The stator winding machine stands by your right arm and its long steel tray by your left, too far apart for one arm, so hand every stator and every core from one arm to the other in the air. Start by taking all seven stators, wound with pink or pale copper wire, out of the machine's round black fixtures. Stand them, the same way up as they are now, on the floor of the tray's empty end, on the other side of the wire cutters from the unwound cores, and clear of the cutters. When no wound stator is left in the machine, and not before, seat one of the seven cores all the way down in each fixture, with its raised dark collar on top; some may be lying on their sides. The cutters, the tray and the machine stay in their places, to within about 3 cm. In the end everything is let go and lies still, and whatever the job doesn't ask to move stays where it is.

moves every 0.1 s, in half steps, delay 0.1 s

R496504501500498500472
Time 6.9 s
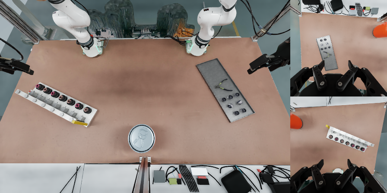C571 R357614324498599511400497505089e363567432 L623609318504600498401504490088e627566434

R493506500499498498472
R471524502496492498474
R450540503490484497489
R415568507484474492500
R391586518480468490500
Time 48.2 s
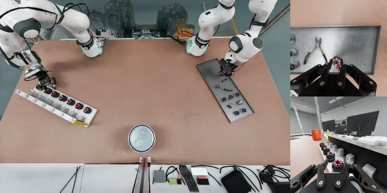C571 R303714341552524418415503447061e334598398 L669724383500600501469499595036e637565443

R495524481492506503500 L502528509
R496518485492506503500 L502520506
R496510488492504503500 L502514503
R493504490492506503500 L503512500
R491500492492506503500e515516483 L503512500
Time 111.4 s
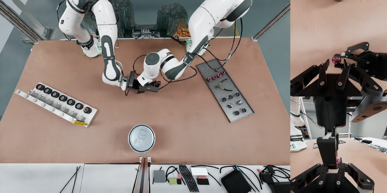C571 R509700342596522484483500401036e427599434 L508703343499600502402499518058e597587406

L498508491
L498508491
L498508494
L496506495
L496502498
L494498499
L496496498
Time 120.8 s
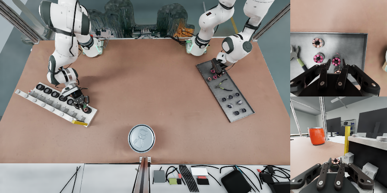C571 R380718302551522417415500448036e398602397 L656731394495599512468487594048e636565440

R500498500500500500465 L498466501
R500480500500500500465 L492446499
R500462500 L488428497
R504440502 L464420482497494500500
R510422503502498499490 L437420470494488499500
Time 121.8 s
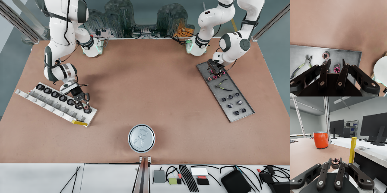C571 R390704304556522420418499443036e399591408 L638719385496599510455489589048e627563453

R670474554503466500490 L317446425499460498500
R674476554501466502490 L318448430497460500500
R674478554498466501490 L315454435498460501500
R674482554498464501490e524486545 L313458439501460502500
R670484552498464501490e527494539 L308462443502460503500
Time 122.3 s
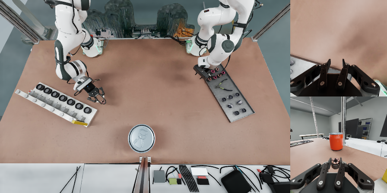C571 R420701314569522431429501429036e402585418 L610712371498600505438495578048e622563453

R669488547500464503490 L306464444504460502500
R673492542500464503490 L308464445504460502500
R676492540500464503490 L309464447504460499500
R677494538501464502490 L308464450504462499500
R676498537501464502490 L306464454504462499500
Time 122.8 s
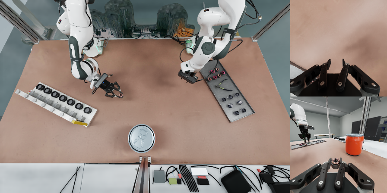C571 R456699327584521449448500415036e409585426 L575704358497600501419497558048e618565441

R676504537502464503490 L305464455504462499500
R675514535502464503490 L305462458506462498500
R677524534504464505490 L304462461506462498500
R667536531506466505490 L308460463505462496500
R659544527506468505490 L314462463503464498500
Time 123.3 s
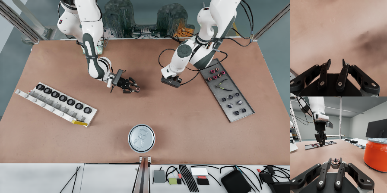C571 R489695337592519467467499406036e414587430 L542699348498600500407498537048e613571424

R633546519505472506490 L336466469503468498500
R610544512505476506490 L358468475502472496500
R575540503505482506490 L394472483502478496500
R550536497506486505490 L420474491502484496500
R530532493506490505490 L447474500502490496500
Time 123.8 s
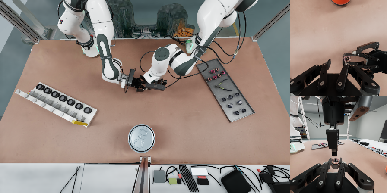C571 R510697343596520480480498402036e422593431 L517696341498600500402498521048e604581411

R517530492506494505490 L465474507502494496500
R512528493506494505490 L475474514
R511528494506494505490 L479474516
R511526494508494504490 L479474516
R511526494508494504490 L479474516
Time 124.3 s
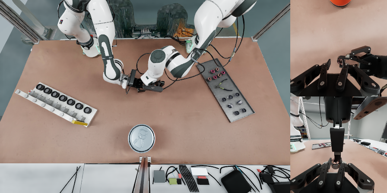C571 R511698343596520481481498402036e423595431 L514696340499600501402499518048e601584409

R510524493505496504490 L479474516
R507520492 L482478516
R502512493 L488486514
R500504497 L496492508
L504498502
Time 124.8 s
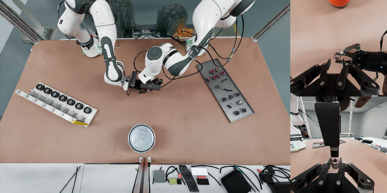C571 R513701342596523484483500401036e424598430 L511693341500600500402500517048e600583409

R500492503 L507500500
R500492503 L507500500
R498492504 L506498501
R498492504 L504498502
R498492504 L504498502
R498492504 L504498502
R498492504 L504498502
R497492502 L502498503
R497494502 L502498503
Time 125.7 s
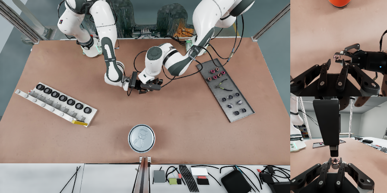C571 R513701342596523484484500401036e425598429 L511693341500600500401500517048e600583409

R497496502 L501498504
R495500504 L501500504
R495502504 L501500504
R497502502 L501502504
hold
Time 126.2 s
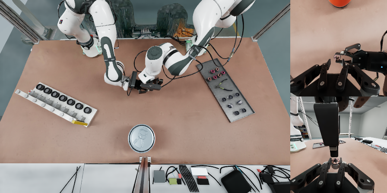C571 R513701342596523484483501401036e424597429 L512692341500600500401500517048e600583410

hold
hold
hold
hold
L497502500501500502510
L496504498501500502510
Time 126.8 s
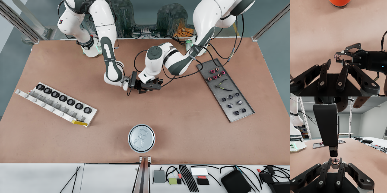C571 R513701342596523484483501401036e424597429 L512692342500600501401500517048e600583410

L496518498501500502510
L493532498
L493546498
L491556494
L491554492
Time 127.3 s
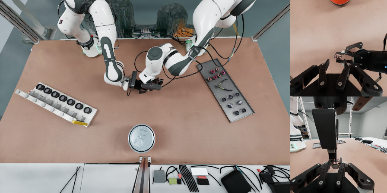C571 R513701342596523484483500401036e424597429 L512694343500600501401500517058e600583410

L493548488
L493540488
L493536488
L493532488
L493530488
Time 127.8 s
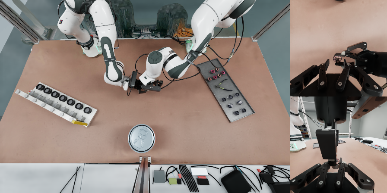C571 R513701342596523484483500401036e424597429 L512700343500600502402499518058e600585408

L493526488
L493522488
L493518488
L493516488
L493514490
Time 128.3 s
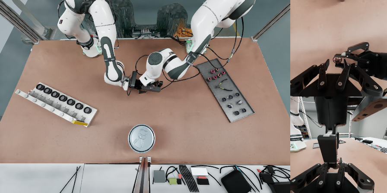C571 R513701342596523484483500401036e424597429 L512703343500600502402499518058e600586407

L492510493
L492504496
L492498496
L494496495
L498496497
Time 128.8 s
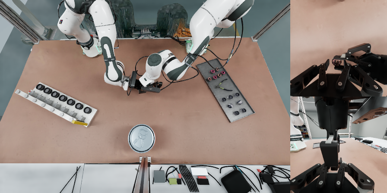C571 R513701342596523484483500401036e424597429 L511704342500600501402499517058e599587406

L500498497
hold
L504500502
L504500502
L504500502
hold
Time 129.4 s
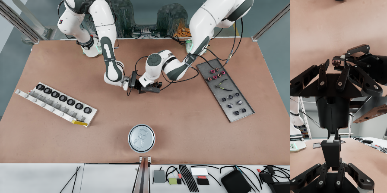C571 R512701342596523484483500401036e424597429 L511704342499600501401499517058e598587406

hold
hold
hold
L500498500500500500460
L500498500500500500460
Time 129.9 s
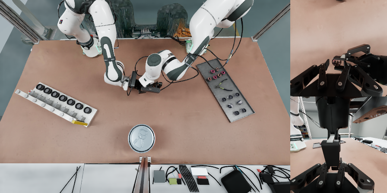C571 R512701342596523484483500401036e424597429 L511704342500600501401500517058e598587406

L500498500500500500460
L501500502500500500460
L501500502500500500464
L501500502500500500464
R500500500500500500526 L501500502500500500464
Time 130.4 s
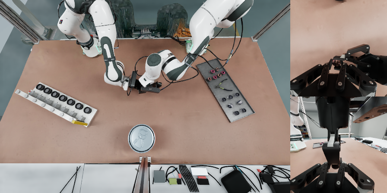C571 R513701342596523484483500401036e424597429 L511704342500600501401500517036e598587406

R500500500500500500526
R500500500500500500526
R500500500500500500518
R497500502500500500506 L515502506500504500490
R492500503 L528502511500506500490
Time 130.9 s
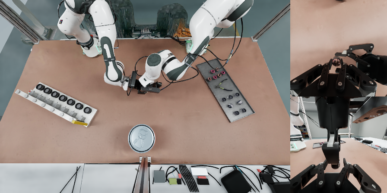C571 R512701342596523484483500401061e424597429 L511704342500600501401500517036e599587406

R481500505 L567508525501516502490
R470500507 L601508537501524504490
R457502513 L640506555499534506490
R447500516 L666502570500538507490
R445498520 L683498582502540506490
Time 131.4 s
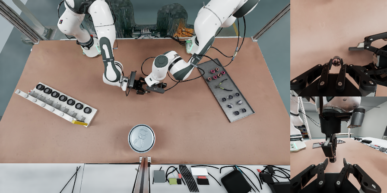C571 R510701341596522483483500401061e424597429 L521708343500600502403500526036e603584407

R444496522 L689498587502540506490
R451496522 L691500589500540507490
R458496524 L687502587499540506490
R467496523 L684504584496540505490
R474496522500494503500 L682504580496540505490
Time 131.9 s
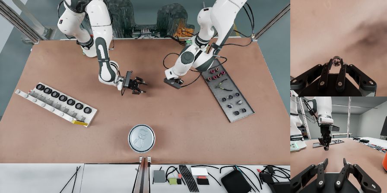C571 R502701341596522481481501402061e422595429 L557712357498600508415494552036e616571423

R482496519500494503500 L681502579495540506490
R486496518498494501500e495492506 L681502573494540505490
R488498517498494501500e498494507 L683502569492540503490
R489500518500494503500 L684504566492538503490
R492504519500494503500 L681504566494538505490
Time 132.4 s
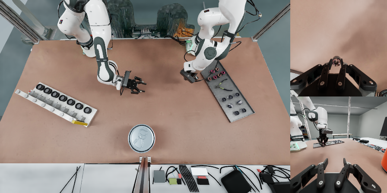C571 R500700342596521482481501402061e421594429 L590716371497599512432489573036e620565441

R495502516500494503500 L676504567494538505490
R497500512 L667504564494536505490
R498498507 L659504560494536505490
R500496503 L641504553494534505490
L632504548494532502490
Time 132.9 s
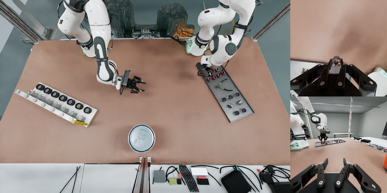C571 R499701344596522484484500401061e421594430 L619719381496599514450486585036e623563450

L609502540493526500490
Re507504510 L591500534493522500490
Re509506508 L567502525493518500490
L550504520493516500490
R502506499 L532514513494512499490
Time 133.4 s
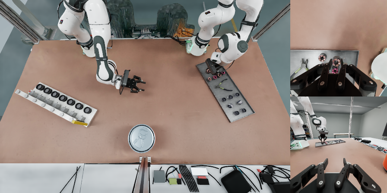C571 R499700344596522484484500401061e421593431 L640721389496599515464485592036e626563452

R502506496 L522526509494508499490
R501506494 L513534508494506499490
R502504493 L509542506496504501490
R502506493 L508540504
R502506493 L508534504
